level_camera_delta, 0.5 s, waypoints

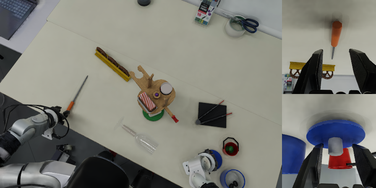R 279 914 50, 54 82 20, -32 -2 95, 40. L -310 890 235, 21 82 53, -93 0 38, 34. Camera 940, 0 95 32, 100 0 0

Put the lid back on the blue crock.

R500500498499501500460 L500500500500500500499
